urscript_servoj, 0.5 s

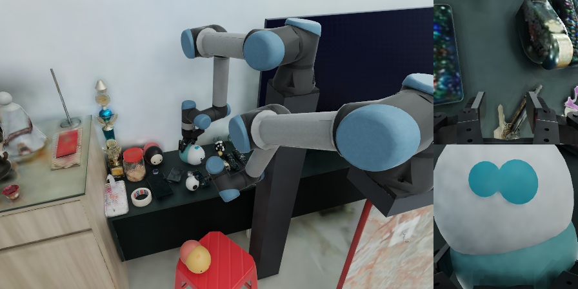R joints -250 11 76 -175 -85 159, 333 -696 200, 8 6 -100, 75 65 10, 85. L joints -254 29 41 -191 -112 2, 236 -432 207, -22 -57 -79, -95 -4 30, 38. Camera 562 623 1212, -24 -77 -59, -96 29 0
servoj([-4.3648, 0.1884, 1.3266, -3.0617, -1.4767, 2.7816]) # right
rq_move(1) # right
servoj([-4.4363, 0.4976, 0.7097, -3.3330, -1.9481, 0.0307]) # left
rq_move(142) # left

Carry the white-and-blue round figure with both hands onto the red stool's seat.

servoj([-4.3851, 0.1824, 1.3879, -3.1306, -1.4777, 2.8719]) # right
